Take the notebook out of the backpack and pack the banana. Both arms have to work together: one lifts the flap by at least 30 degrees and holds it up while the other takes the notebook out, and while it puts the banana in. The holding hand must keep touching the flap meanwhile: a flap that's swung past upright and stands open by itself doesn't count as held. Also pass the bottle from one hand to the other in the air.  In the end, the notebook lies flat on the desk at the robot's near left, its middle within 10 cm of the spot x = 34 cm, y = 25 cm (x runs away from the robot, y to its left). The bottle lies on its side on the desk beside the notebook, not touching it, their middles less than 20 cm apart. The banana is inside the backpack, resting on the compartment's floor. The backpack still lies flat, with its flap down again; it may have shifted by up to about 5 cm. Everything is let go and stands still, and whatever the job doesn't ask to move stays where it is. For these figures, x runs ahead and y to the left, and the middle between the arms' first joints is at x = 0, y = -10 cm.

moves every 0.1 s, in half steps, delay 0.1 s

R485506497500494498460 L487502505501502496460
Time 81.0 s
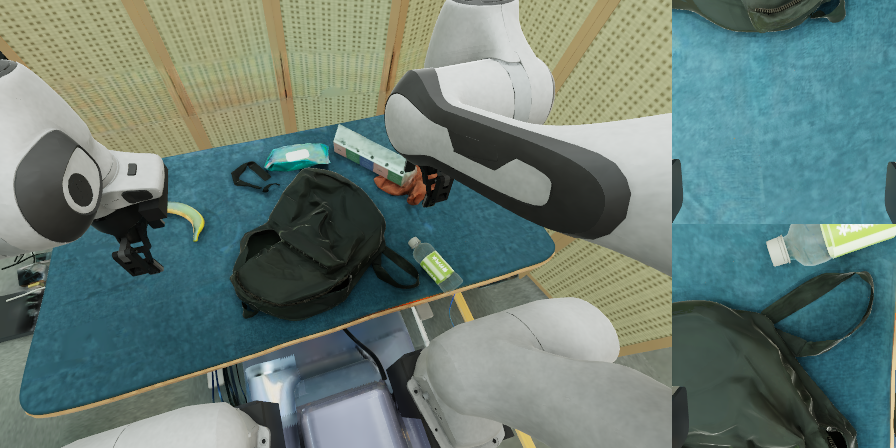C559 R540625346501600499528499404085e572540233 L420625311500600499526499404085e452540198

R472512491497488494460 L471502508502502491460
R436530484493478487464 L434506519502504479460
R415540480491470483473 L411506525503506473460
R390546476490462480483 L388508534504508467464
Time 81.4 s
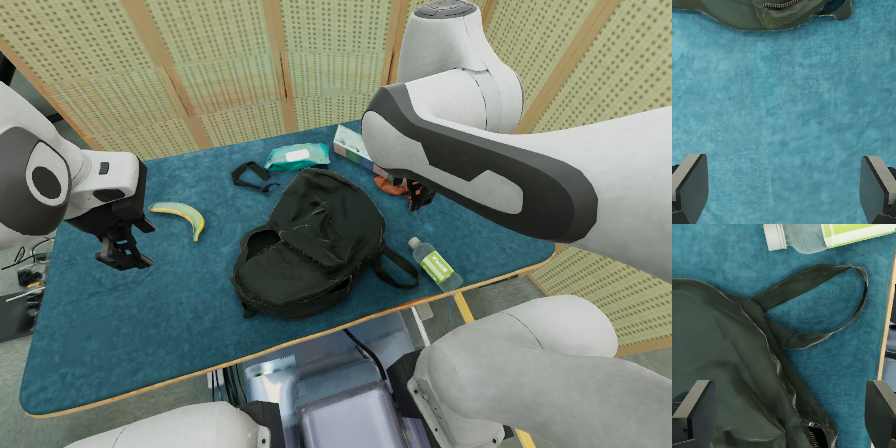C559 R528631342509599495543492410053e570537239 L408626313512599501524498403055e447537206

R388546477490460480492 L385508536505510464473
R385548475488458478500 L383506537505510462481
R385550475488458478500 L379506537505510462490
R383548476490458478500 L381504539505510462500
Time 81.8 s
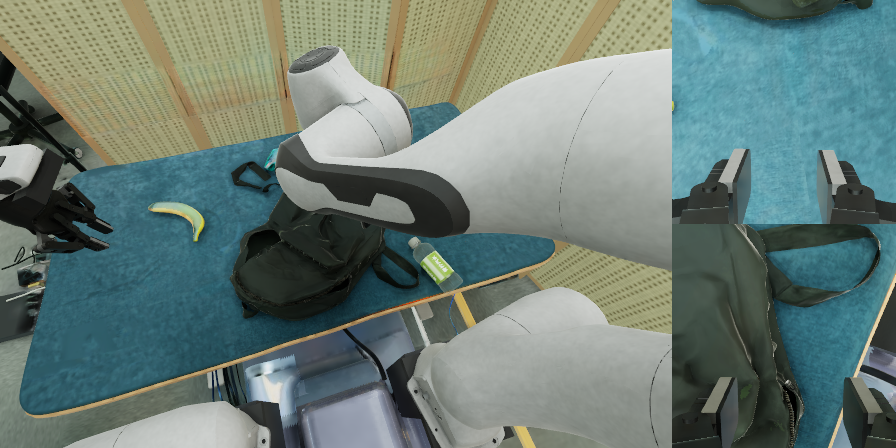C559 R504641335526596492567476429045e560533257 L383629319538593504517497401028e433534230

R383546476490458478500 L381504537507510462500
R385546475490458478500 L379504537507512462500
R386548477488460478500 L377504536505512462500
R383548476490460478500 L386502534503510465500
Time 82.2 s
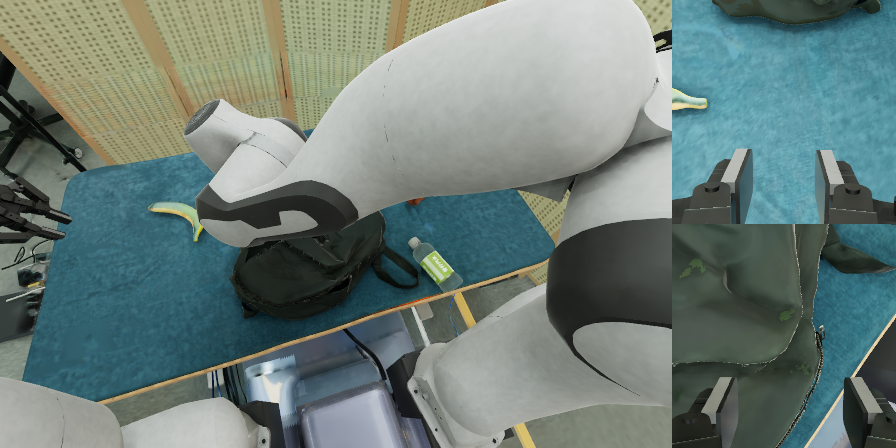C559 R480652329543590496581460457045e543536278 L359631326561579504509498400028e415544260

R381546476490458478500 L396500532504508469500
R381546476490458478500 L429494522504506479500
R382546478490458478500 L452492515504504487500
R382546478490458478500 L486492511501502494500
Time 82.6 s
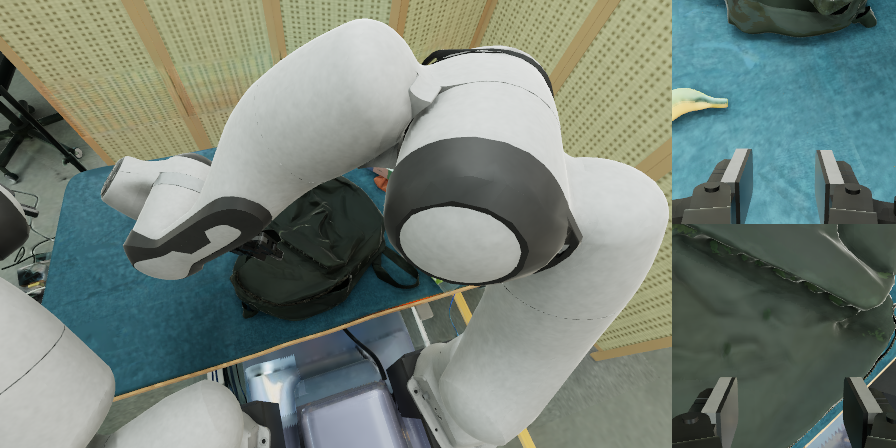C559 R456663323556582505582444488045e521550294 L343632330574568503504500400028e396561276

R379546476490458478500 L495498505
R390540478490462480500
R397538483492466481500
R429524489493476485500
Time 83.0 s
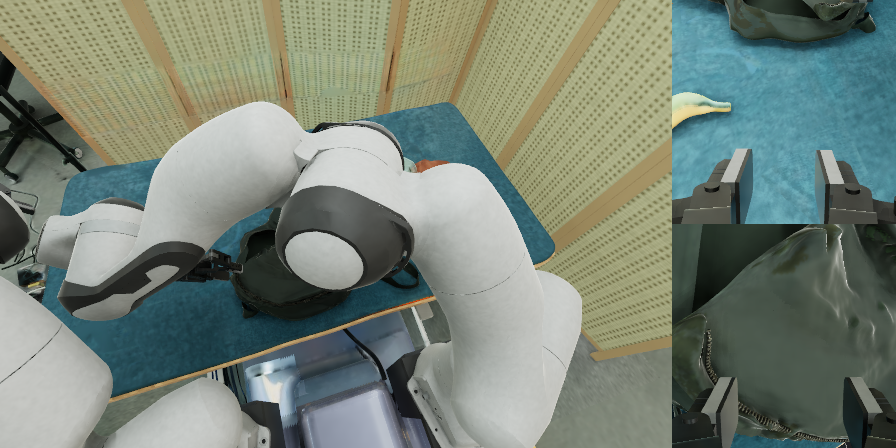C559 R434672317564574518573433516045e500570297 L342631331574567503504499400028e394564276

R452516493496484491500
R480502504497494496500
R495498505
hold
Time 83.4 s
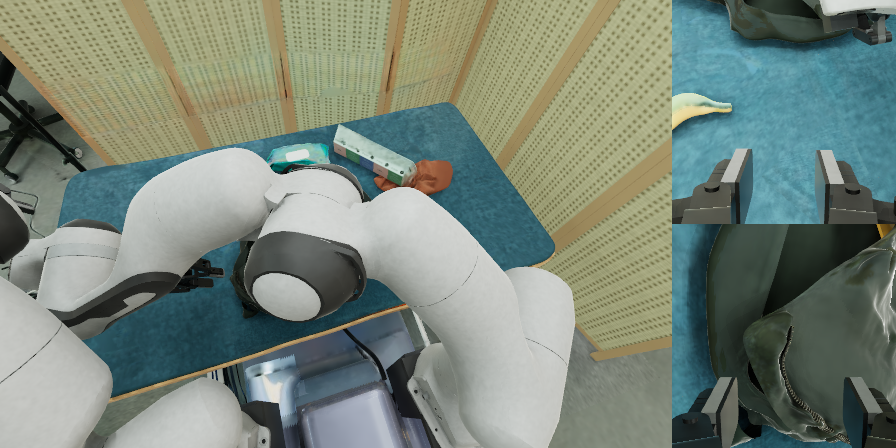C559 R428674316566572521569431521045e493580294 L342631331575567503504500400028e394564276

hold
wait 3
R501518504501500496500
R501534506504500489500
R506556511507500482500
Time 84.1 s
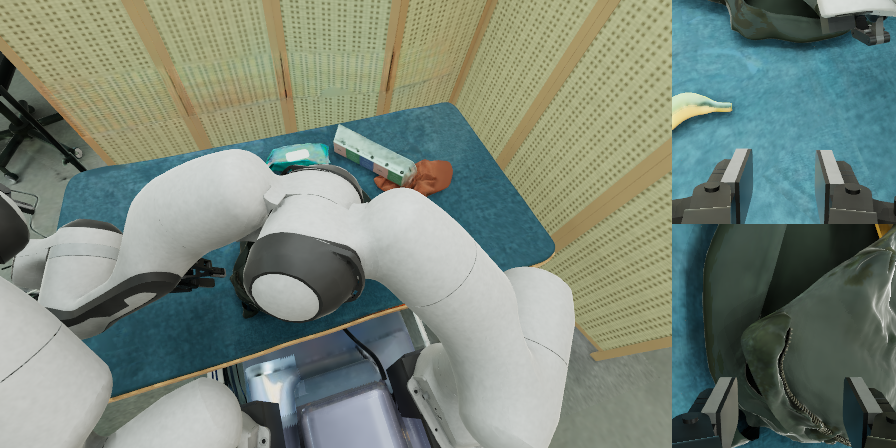C559 R429677317569569521566428521045e491584294 L342631331575567503504500400028e394564276

R507564513506498480500
R522540518504500487500
R534514520503500493500
R540490519
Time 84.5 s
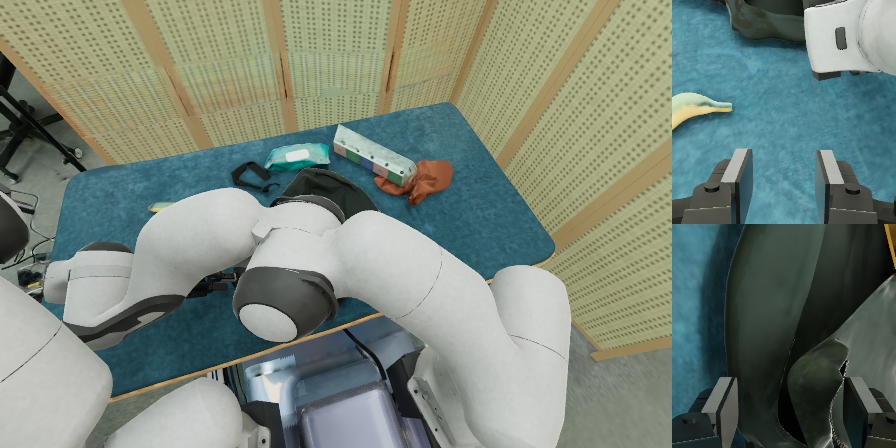C559 R433687320576561523558421518045e488593293 L342631331575567503504500400028e394564276

R541490512
R532486506496500501500
R525474505494500499500
R511464504483496495500
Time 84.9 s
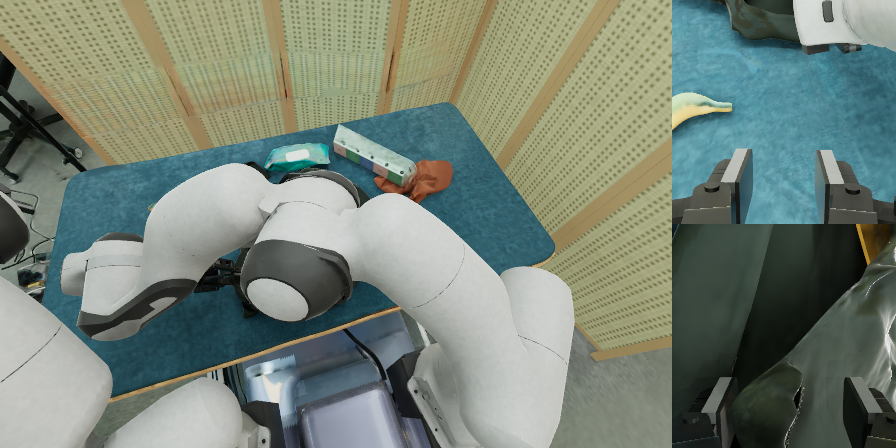C559 R439683322576561522558421520045e491585296 L342631331575567503504500400028e394564276

R504468501474494491500
R498472502469494490500
R495470505470494492500
R498466509473490495500
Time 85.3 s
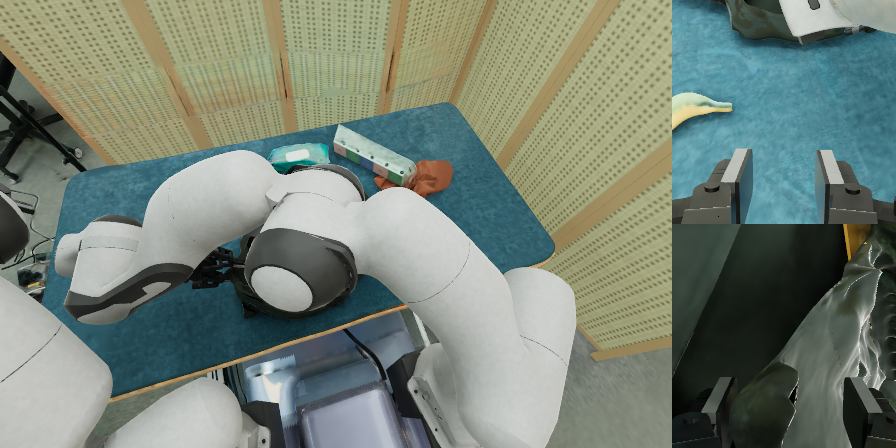C559 R440677323579560514551424540045e493584298 L342631331575567503504500400028e394564276

R502462510473486497500
R509462515479480506500
R512464518482476514500
R516468517484480521500
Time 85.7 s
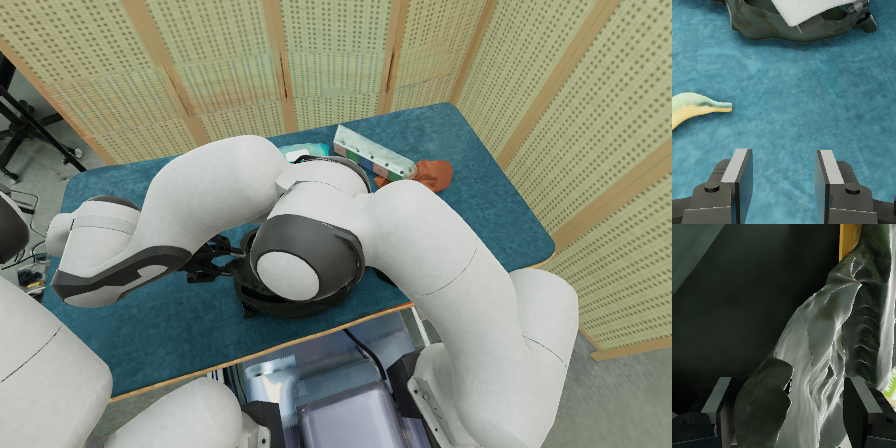C559 R440670326575565514547434559045e497578301 L342631331575567503504500400028e394564276

R518474517484488523500
R515484515484494525500
R514486511486496525500
R511488504488498521500
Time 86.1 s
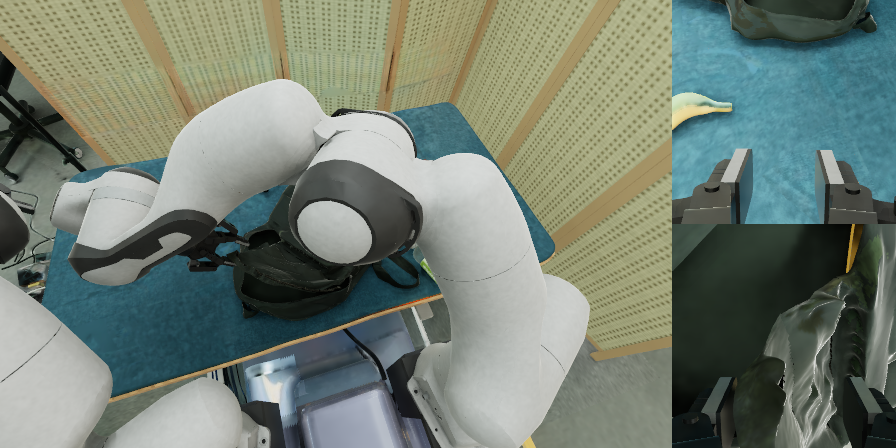C559 R443665329561579510553450568045e509564304 L342631331575567503504500400028e394564276

R509490506489498518500
R505496503494498509500
hold
R499500494
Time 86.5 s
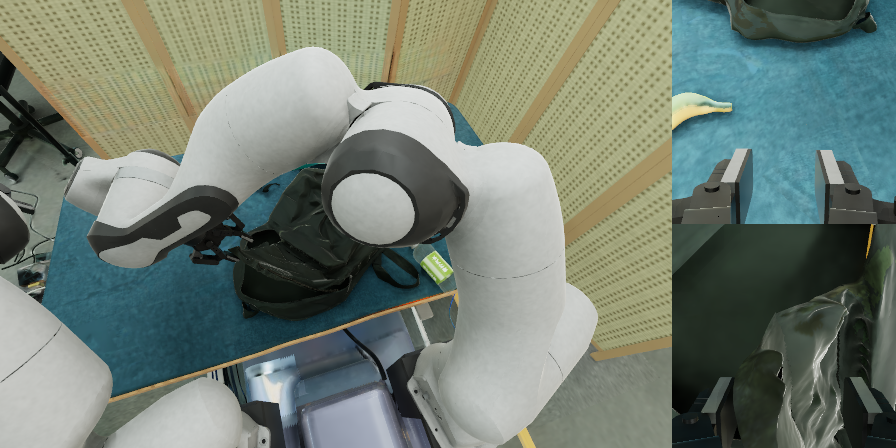C559 R444664330555584506556458571045e515559305 L342631331575567503504500400028e394564276

hold
hold
hold
hold
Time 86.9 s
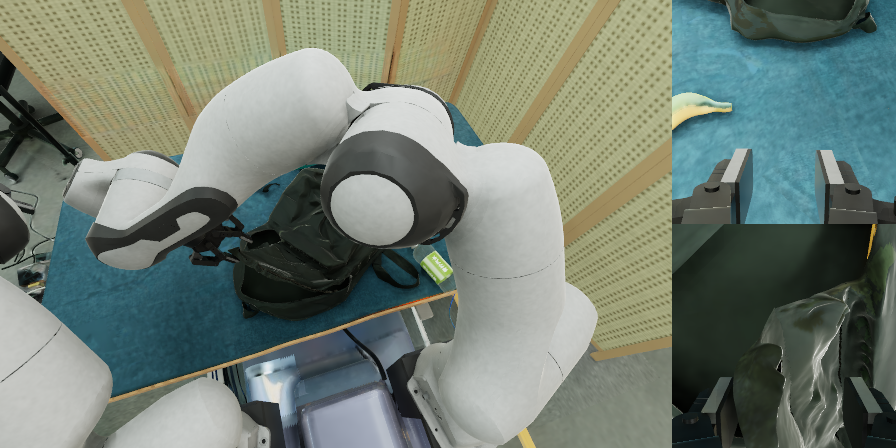C559 R444664330555583506556458571045e515559305 L342631331575567503504500400028e394564276

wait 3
R500500502500500500460
R500500502500500500460 L502500500
R500500500500500500460
R500500500500500500469
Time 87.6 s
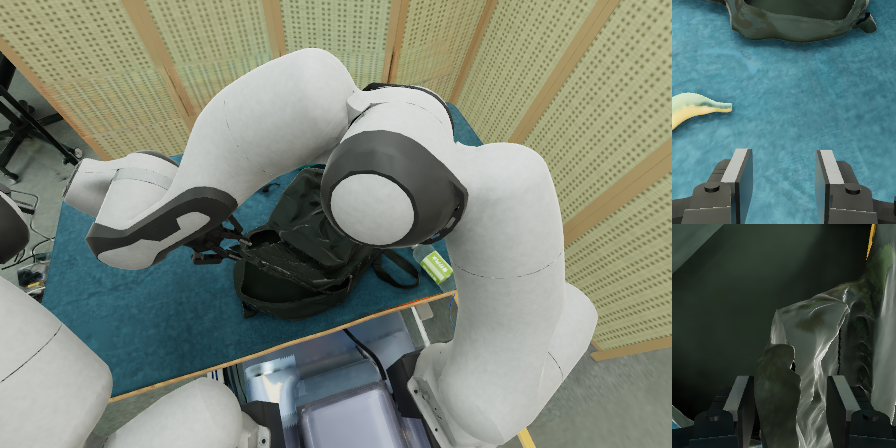C559 R444664330555583506556458571022e515558305 L342631331575567503504500400028e394564276

R503486506495500505478
R508472511489500508485
R517446523478500514487
R524432528471498518487
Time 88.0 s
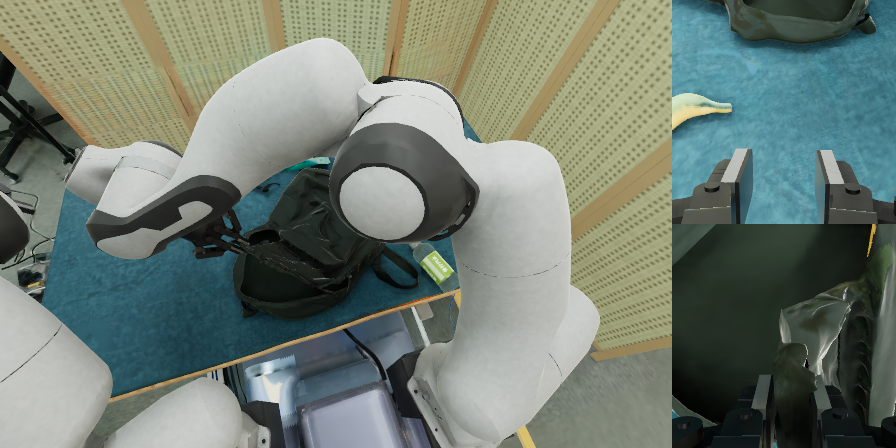C559 R445658332550586500558466574014e520555305 L342631331575566503504500400028e394564276

R527428534467498521487 L516504499
R529432535469500520490 L530508496502496500500
R531438537469500520490 L568518491501490496500
R532438539467498521490 L591526485501484494500
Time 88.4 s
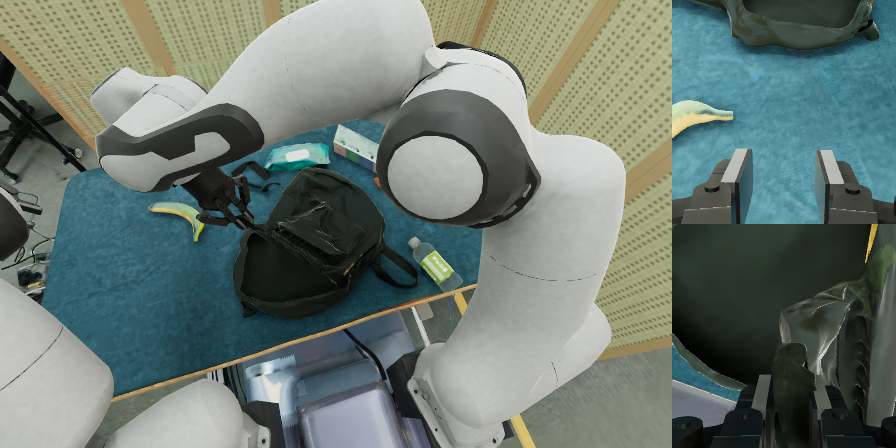C559 R450644340537591479561493579014e530550306 L349633331576565506508500400028e400558273

R535440544467498521490 L617534484503482493500
R533444547467498521490 L624536487503480495500
R536450550469498520490 L627534484503478493500
R536452552467500519490 L625534482503478493500
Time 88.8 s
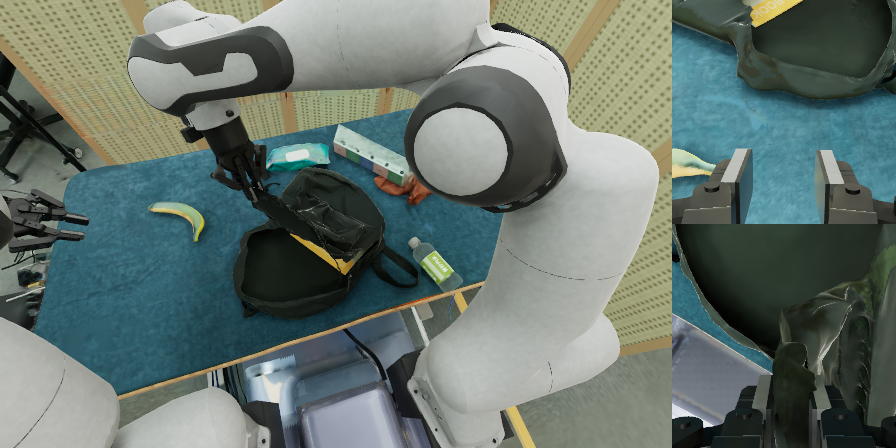C559 R458632351523588459559521578013e537550311 L374639328578561517521500402028e413544263

R537458554467500519490 L623534483503478493500
R537460556467498519490 L626534486503478495500
R529470545476498515490 L626534486503478493500
R519478533484498511490 L624534487503480493500
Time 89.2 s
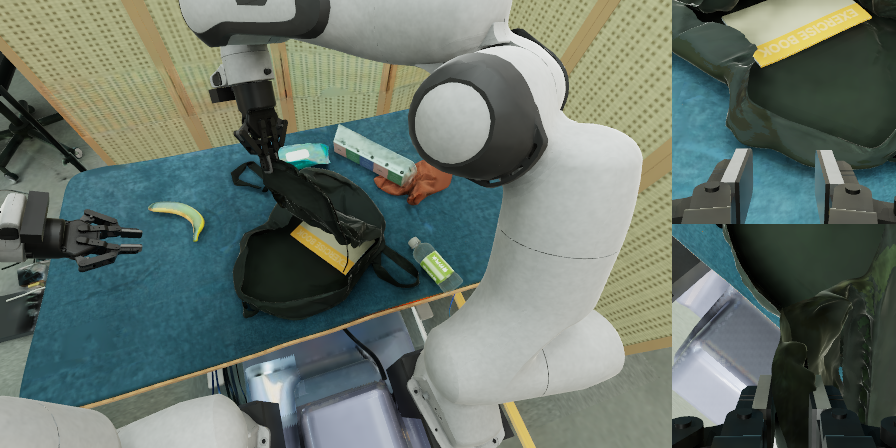C559 R466624362512579440554545571013e541554319 L401646324577556530536500407028e424536249

R504490509493498505490 L619540492503484495500
R498496500 L618546498504486497500
R496500499 L607552504502492498500
R496500499 L593554509
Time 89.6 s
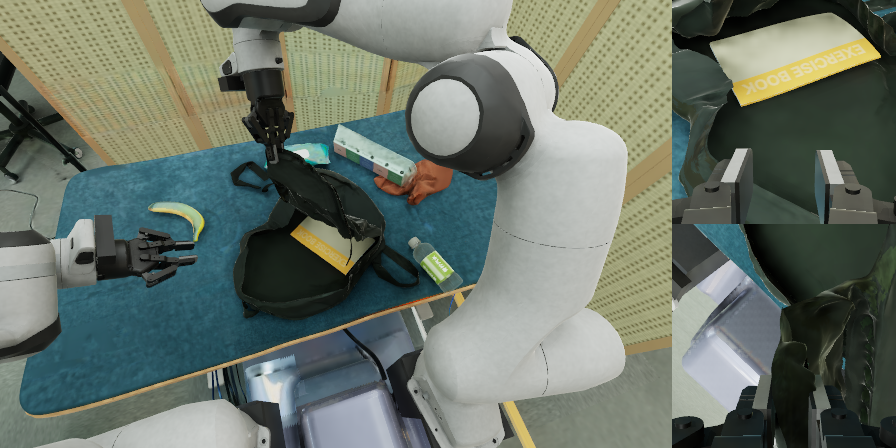C559 R467623364511577438552549570013e541557322 L426656322576553537544499410028e430533240

L560538513
L539526511
L511510506
L501504504
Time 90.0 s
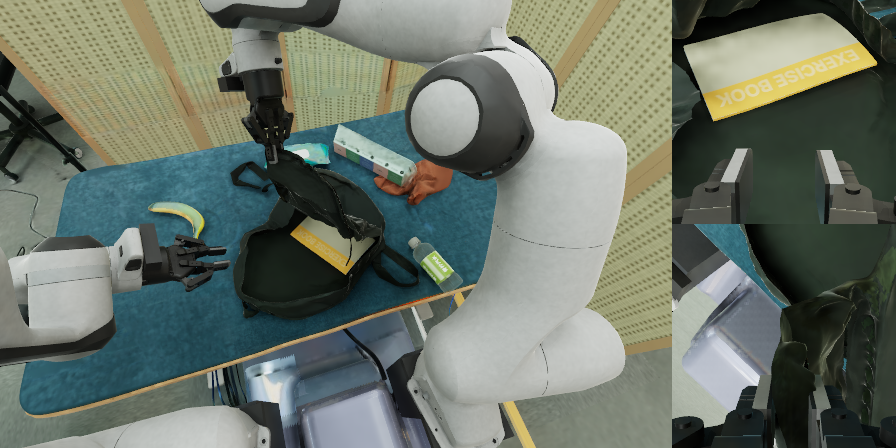C559 R467623364511577438553549570013e541557322 L436662323576553537544499410028e432533242

L497500505
L496500503
L496500503
L496500503
L496500503
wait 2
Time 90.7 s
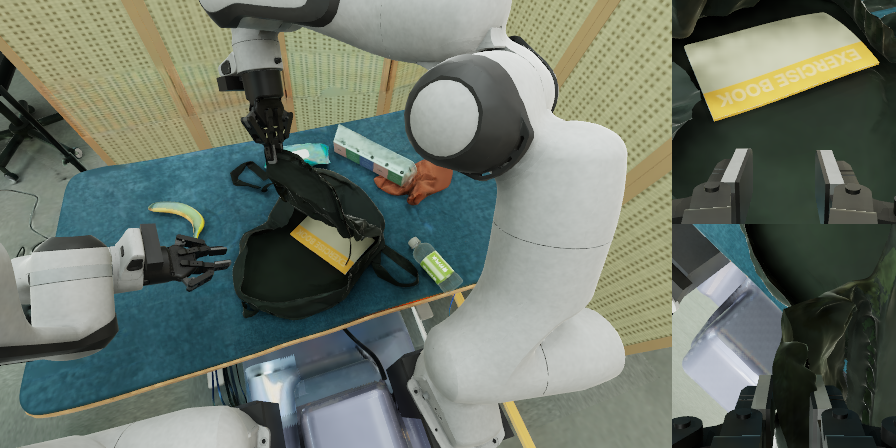C559 R467623364511578438552549570014e541557322 L435662324576553537544500410028e432533243

hold
L513506502493492497500
L525512503486486492500
L558526503471474485500
L576534506457464480500
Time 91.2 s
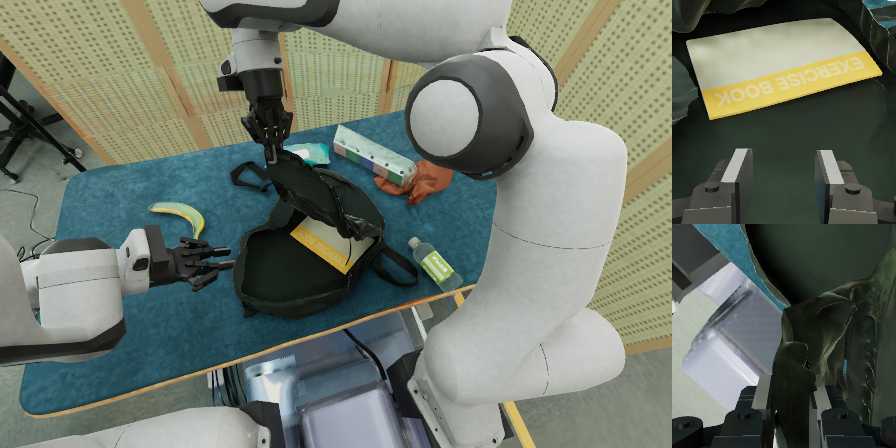C559 R467623364511578438552549570013e541557322 L440664324575552540554486417028e433533244

L591544507451458479500
L594546511449456477500
L594546511448454475500
L596546510448454475500
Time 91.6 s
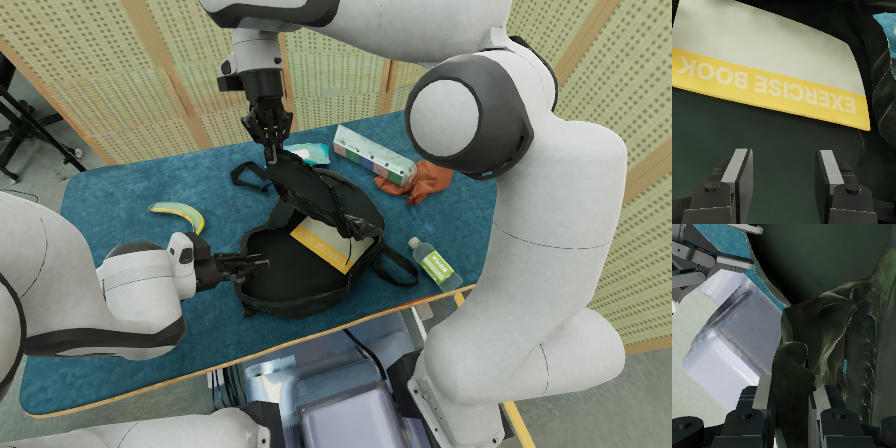C559 R467623364511578438552549570013e541557322 L459673326572554544570448451028e437534250

L595544508448454475500
L595544508448454475500
L594546511448454475500
L594546511448454475500
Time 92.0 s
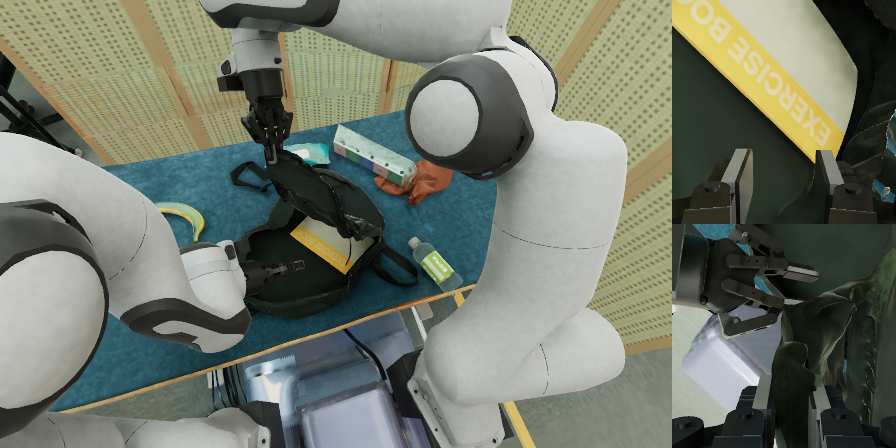C559 R467623364511578438552549570013e541557322 L479682327567558546565424501028e444537259

L581540509455462478500
L567534508464468482500
L545536514480482492500
L538544515491494498500
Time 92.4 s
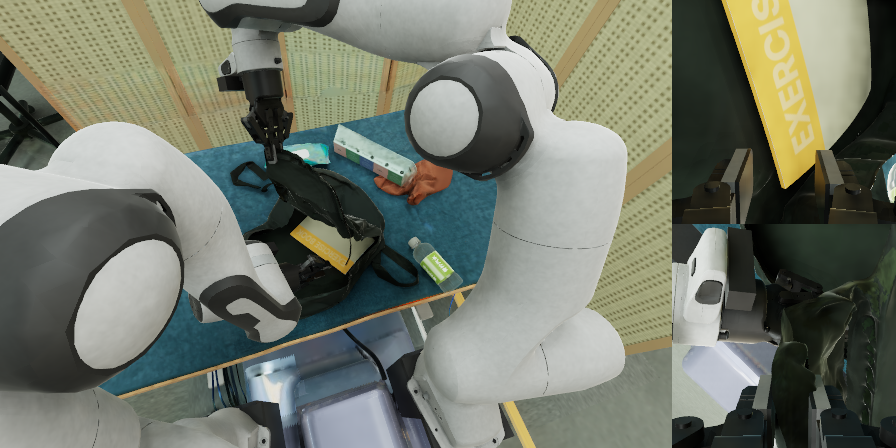C559 R467623364511578438552549570013e541557322 L493690329564561546551421534028e450541269

L519534515
L505520507
L500506498
hold
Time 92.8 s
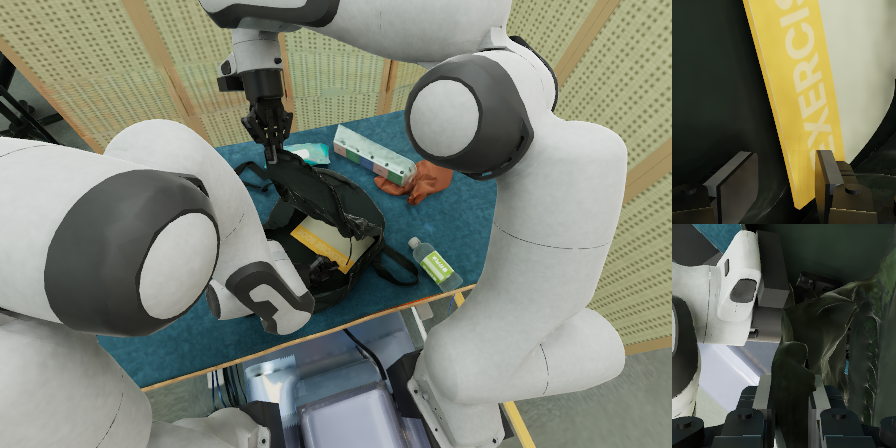C559 R467623364511578438552549570013e541557322 L496695331564561546550421536028e452545275

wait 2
L501498506
L502496512
L503494518
L505496517
L506498523
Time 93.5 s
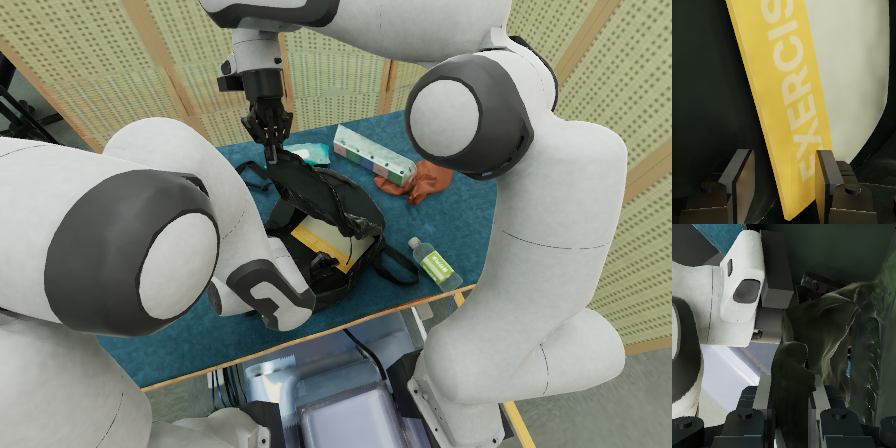C559 R467623364511578438552549570013e541557322 L496694334564561546550421536028e452545275

L505500528
L503502528
L500500531
L498500531
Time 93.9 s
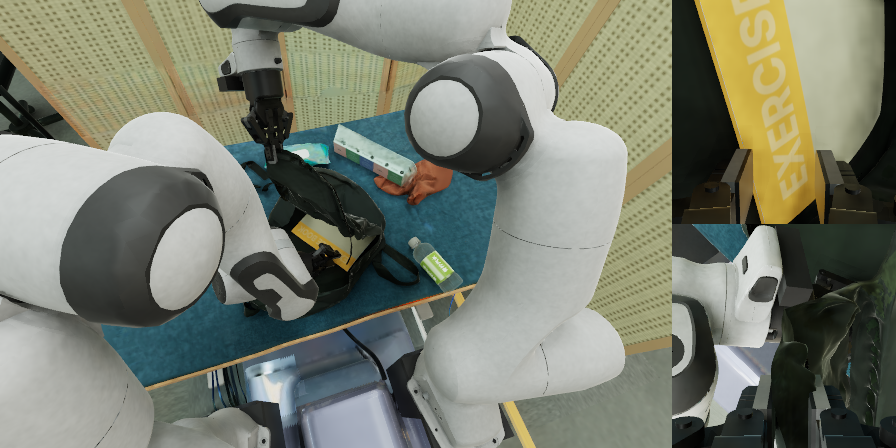C559 R467623364511578438552549570013e541557322 L497694340564561546550421536028e453546277

L498502533
L497500519
L495500505
L498498488500494502500
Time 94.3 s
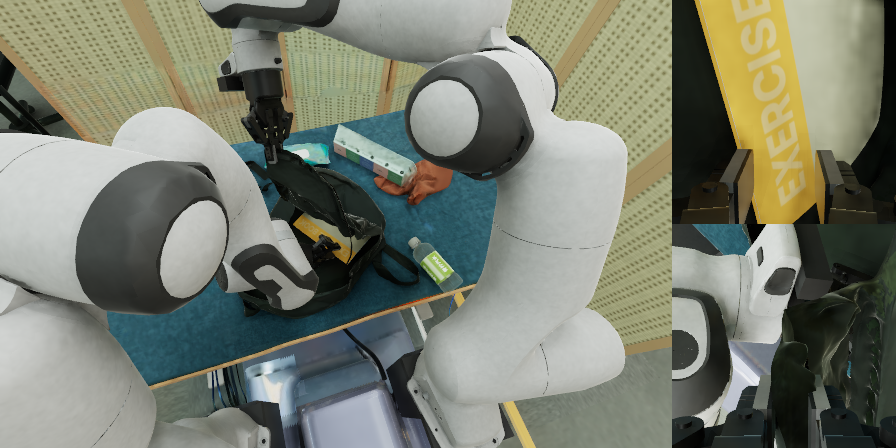C559 R467623364511578438552549570013e541557322 L497694344564562546550421536028e453547278

L502494477500488500500
L514494475500480502500
L519494480498478502500
L520498486498476502500
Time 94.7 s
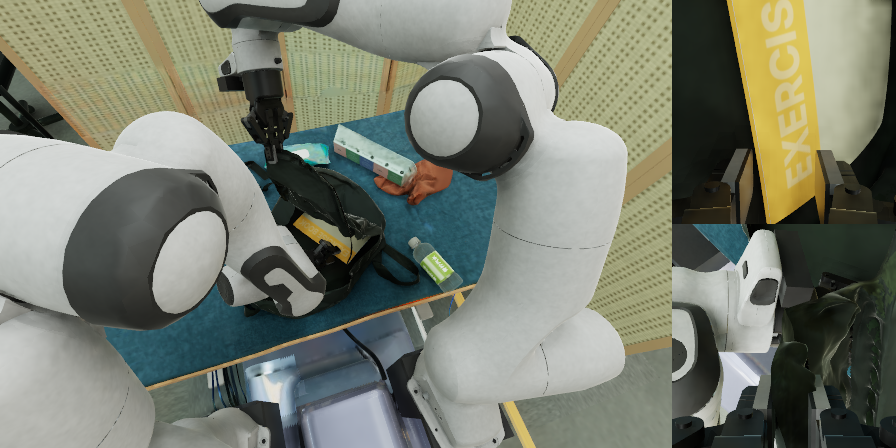C559 R467623364511578438552549570013e541557322 L498694340557562553545422543028e454546276

L517498484498478502500
L510502490500484502500
L507504493500492500500
L502504498
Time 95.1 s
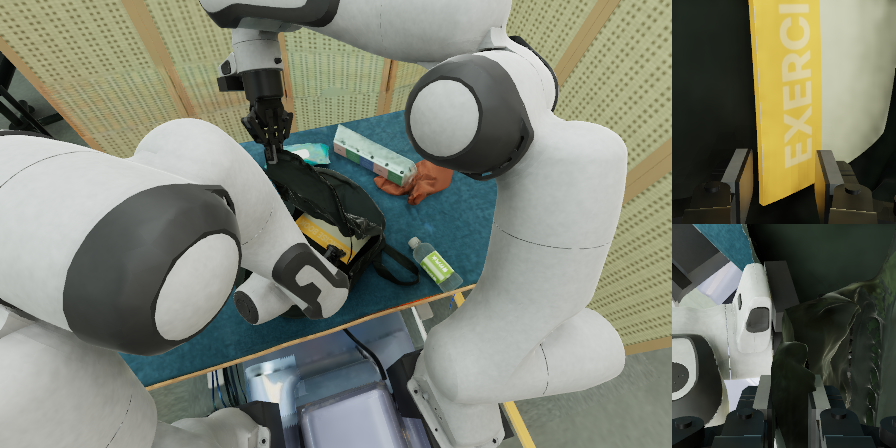C559 R467623364511578438552549570013e541557322 L501694338550563559540422548028e457546275

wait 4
L500502500
hold
L500504500
hold
hold
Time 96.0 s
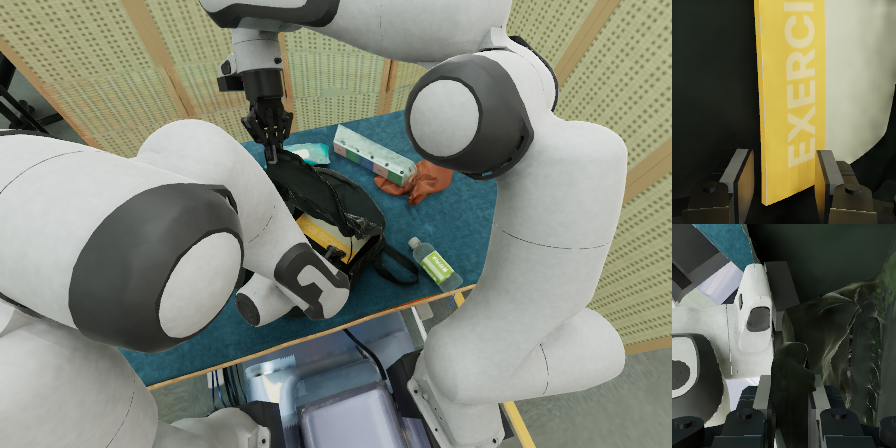C559 R467623364511578438552549570013e541557322 L501695338550563559540422548028e457546275

hold
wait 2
L504488497
L507474497
L527474493500508500500
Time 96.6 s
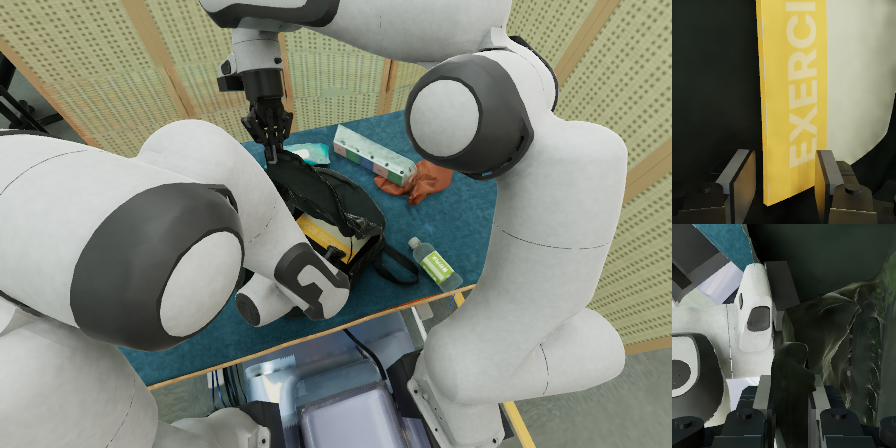C559 R467623364511578438552549570013e541557322 L501694338550563559540422548028e457546275

L543482490502516500500
L551496490502520498500
L546498495502518498500
L528506499500512498500
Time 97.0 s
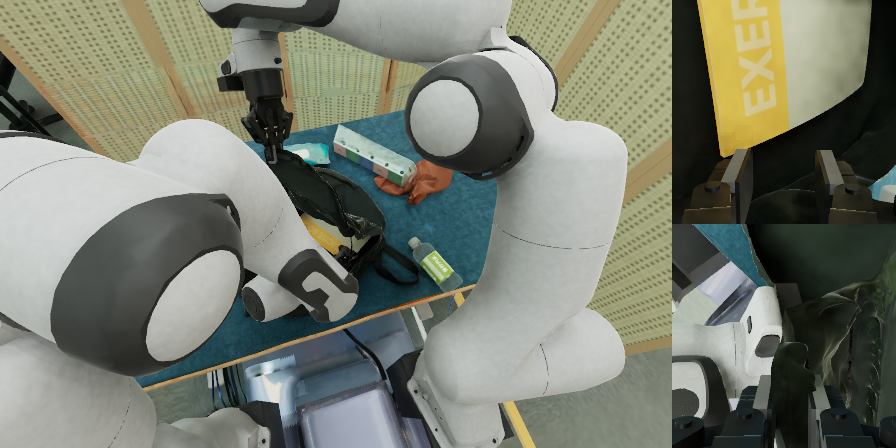C559 R467623364511577438552549570013e541557322 L511691337557562554546421542028e458545274

L512516500
L506518497
L504514497
L502506498
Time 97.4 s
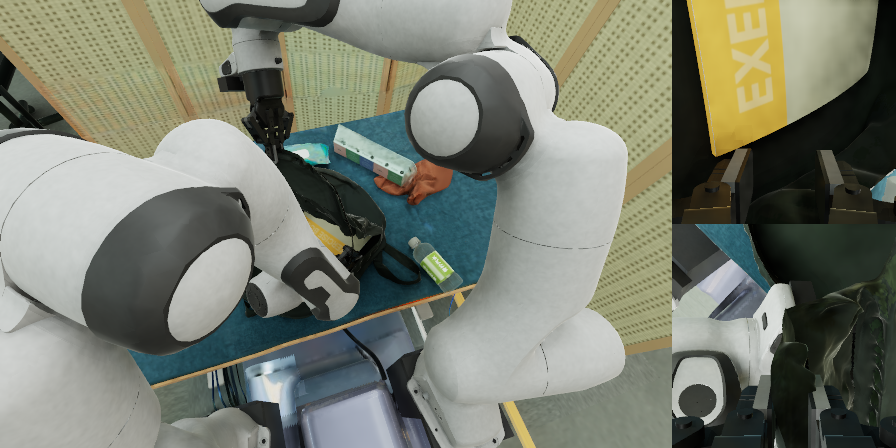C559 R467623363511577438552549570013e541557322 L511694337558562553546421541028e459547276

L498504500
L496496503
L493490503e504494487
L493484505e503490483
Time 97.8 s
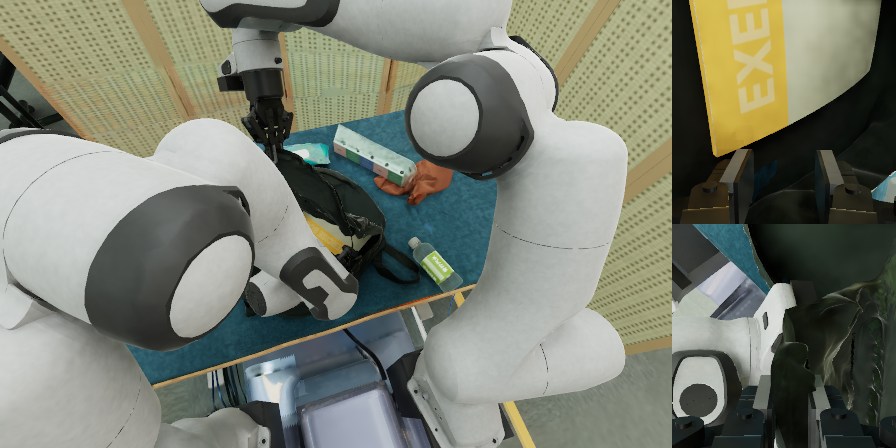C559 R466623364511578438552549570013e541557322 L511694338559562552546421541028e459547276

L493482503
L493486503
L493492503
L497494494
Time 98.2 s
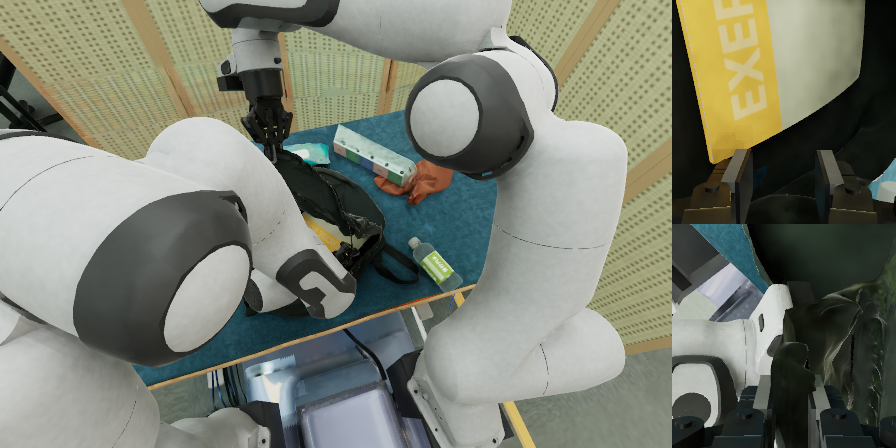C559 R466623364511578438552549570013e541557322 L509692339558562552546421541028e459546274

L503496483
L490498471
L477500466
L464504484502492500500
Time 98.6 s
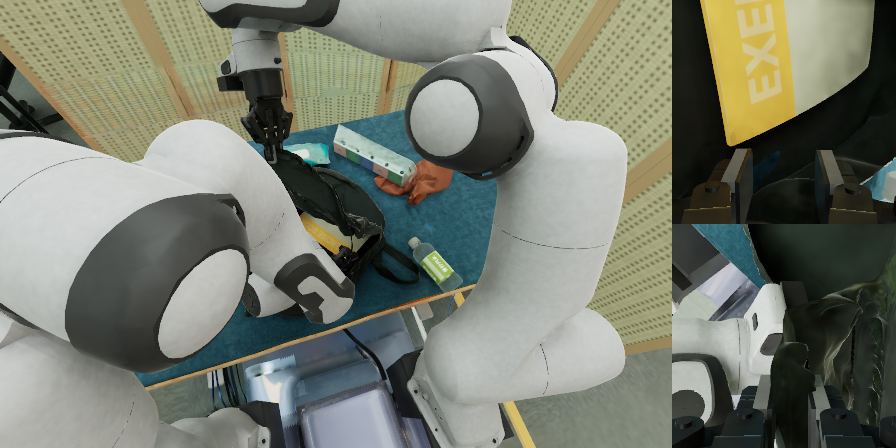C559 R466623364511578438552549570013e541557322 L507693334558562552547422542028e459545273

L465506507500486500500
L477506519500486502500
L485508517498488502500
L494506509500494500500
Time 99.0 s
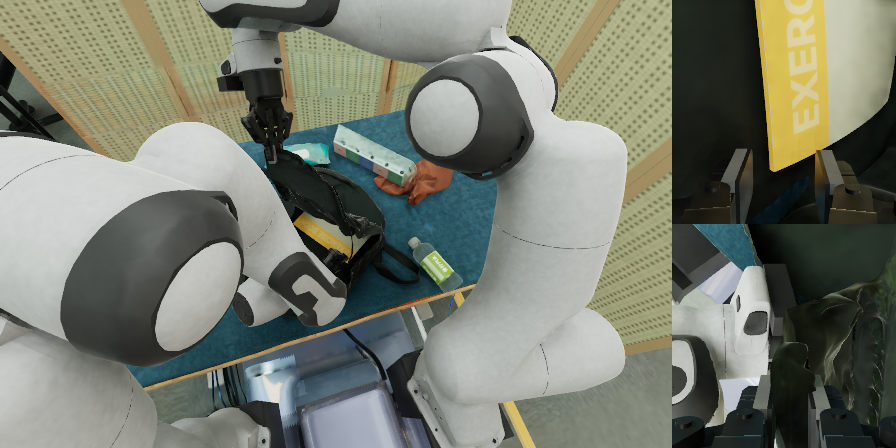C559 R467623364511577438552549570013e541557322 L501694336553563557543422546028e458545274

L498506502
hold
hold
hold
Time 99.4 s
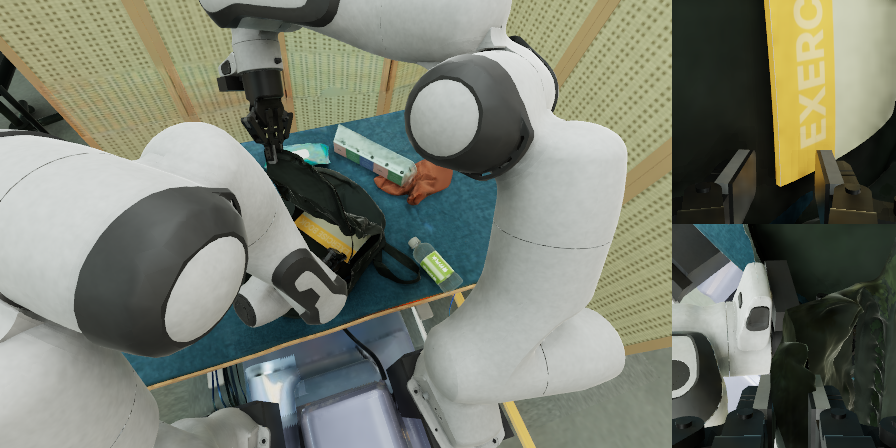C559 R467623364511577438552549570013e541557322 L501695337553563558542422546028e458546275

hold
hold
L500486502
L503476504
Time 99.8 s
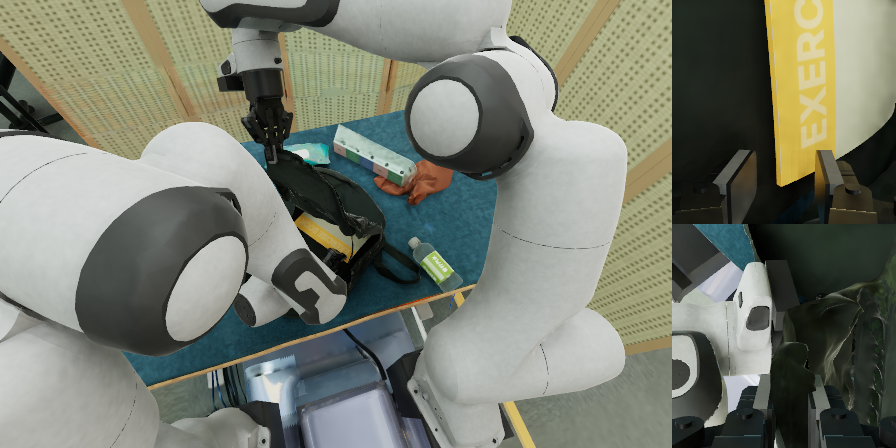C559 R467623364511577438552549570013e541557322 L501695337553563557542422546028e458545274

L513472516502502498500
L525478524503504495500
L533490534505504495500
L534496538507504495500
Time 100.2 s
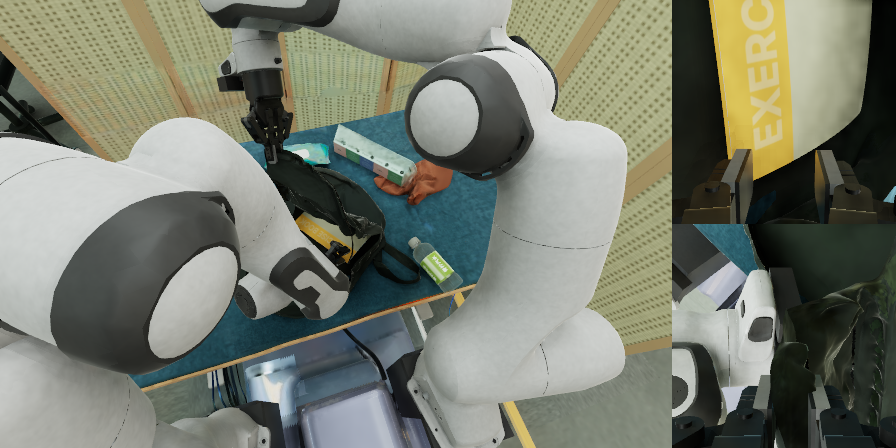C559 R467623364511577438552549570013e541557322 L505690341555560558541420544028e458545273

L528506527505504495500
L515514515
L505514507
L503510506
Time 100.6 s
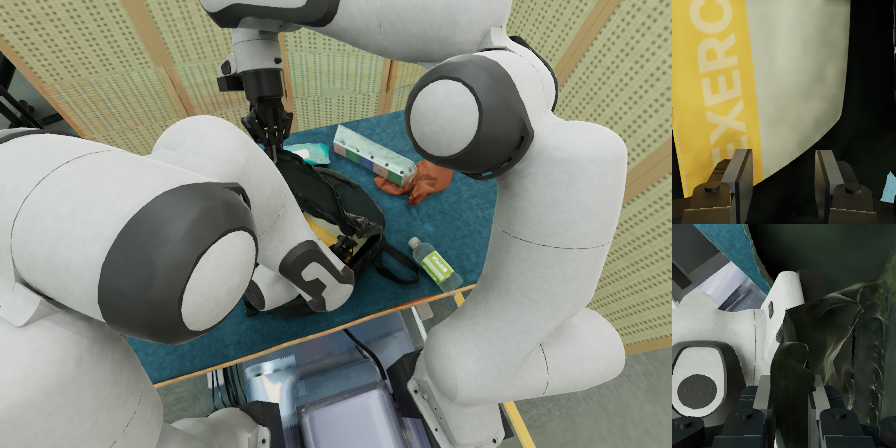C559 R467623364511577438552549570013e541557322 L509693345558558558540418541028e459548277

L501506504
L500504502
hold
hold
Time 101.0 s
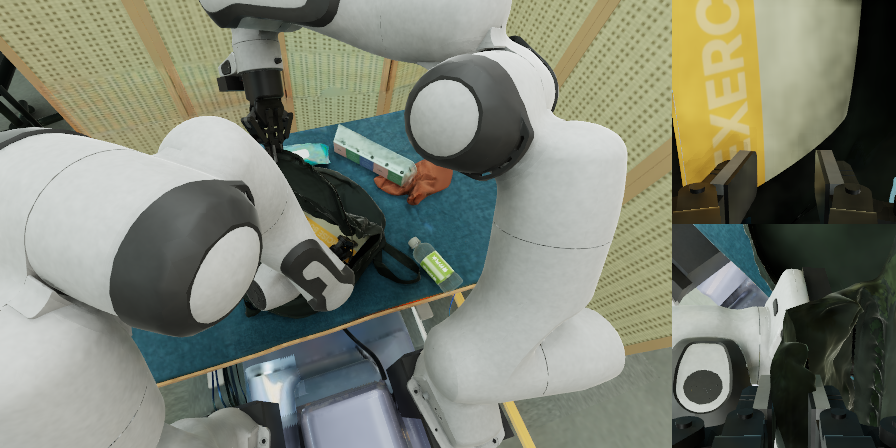C559 R467623364511577438552549570013e541557322 L509693345558558558540418541028e459548278

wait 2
L495500495500502500500
L490500488500506500500
L482500481500508500500
L477500476500508500500
L477500478500508500500
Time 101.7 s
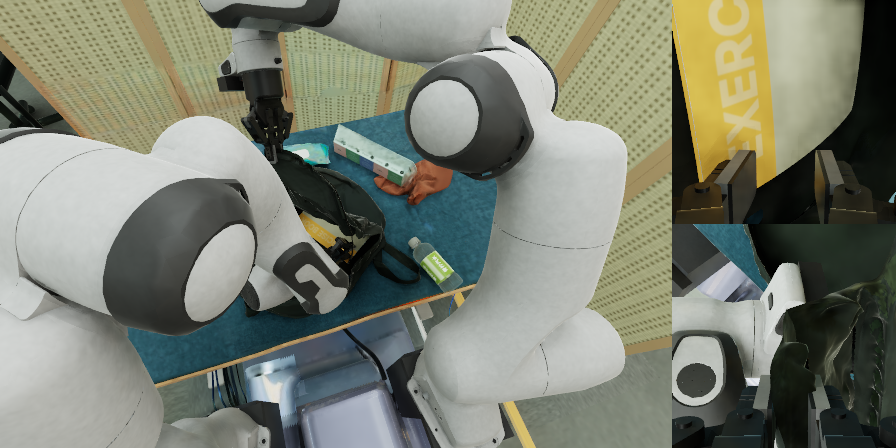C559 R467623364511577438552549570013e541557322 L506693343560557556542418539028e458548278

L478500480500510500500
L474500483500510500500
L472498483498508498500
L473496487500508498500
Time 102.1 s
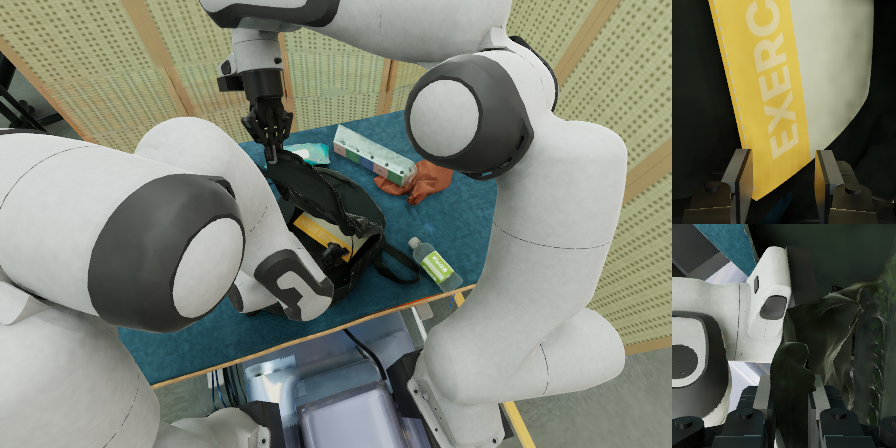C559 R467623364511577438552549570013e541557322 L501694339563558552545418536028e456547277

L476494490500508498500
L475496488500508498500
L475496486500508500500
L478490490500508500500
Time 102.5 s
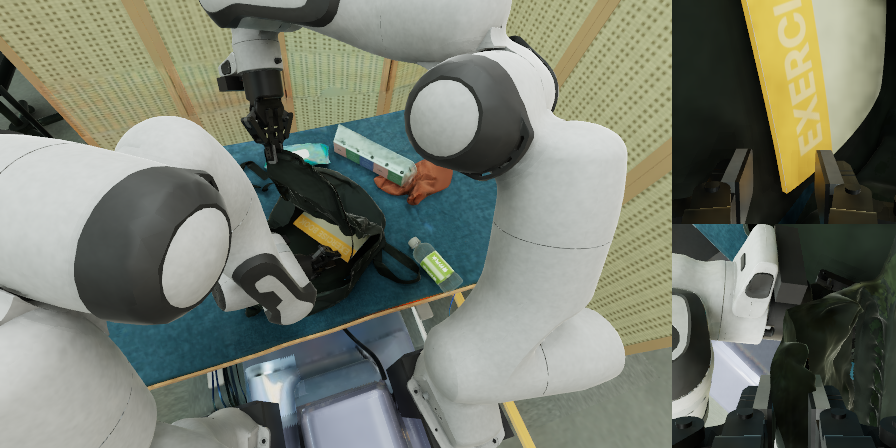C559 R467623364511578438552549570013e541557322 L496694337566558548547418534028e453546276

L482484491500506500500
L486476490
L487470486498504500500
L477482474496508503500
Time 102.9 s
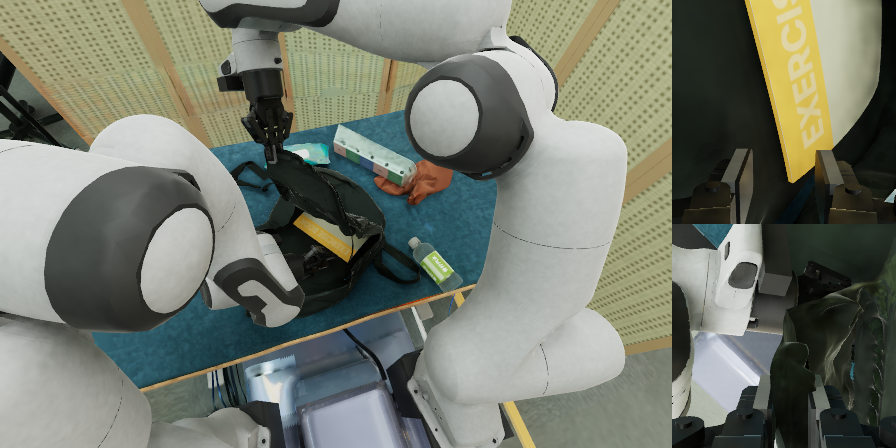C559 R467623364511578438552549570013e541557322 L493690335567558546548418532028e451544274

L465496468497512505500
L465508464497510505500
L472504471496510503500
L489496486498506502500
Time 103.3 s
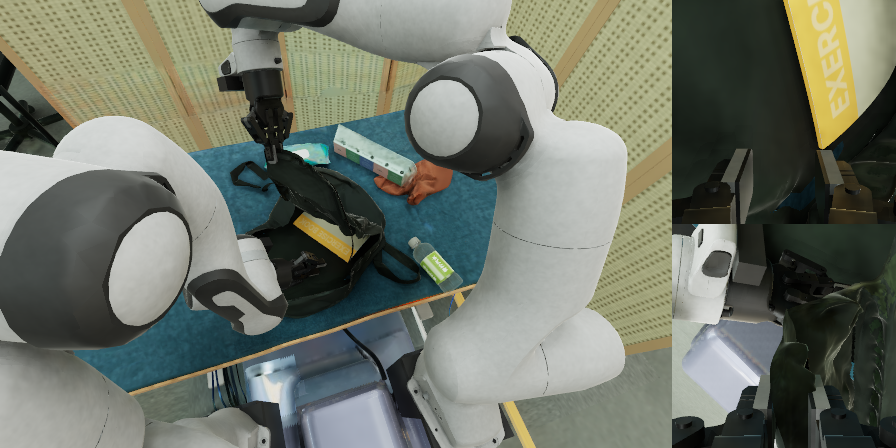C559 R467623364511578438552549570013e541557322 L486691329568561540553421530028e448542271

L495496495
hold
hold
hold
